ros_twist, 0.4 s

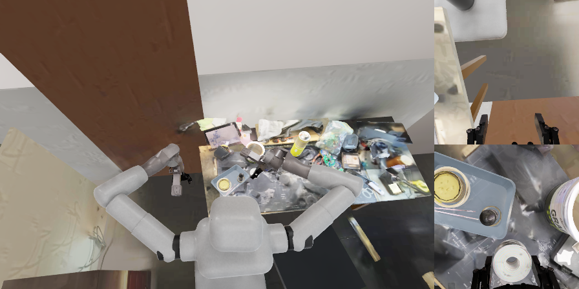R 385 -179 120, 14 19 -97, 77 -64 -1, 56. L 359 231 127, -14 1 -99, 3 100 1, 68. Camera -94 43 1344, 49 -1 -87, -7 -100 -2

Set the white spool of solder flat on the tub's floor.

right_twist: {linear: {x: 0.009, y: 0.053, z: 0.021}, angular: {x: -0.02, y: 0.00, z: -0.07}}
right_gripper: {position: 0.049}
left_twist: {linear: {x: 0.000, y: 0.000, z: 0.000}, angular: {x: 0.00, y: 0.00, z: 0.00}}
left_gripper: {position: 0.068}
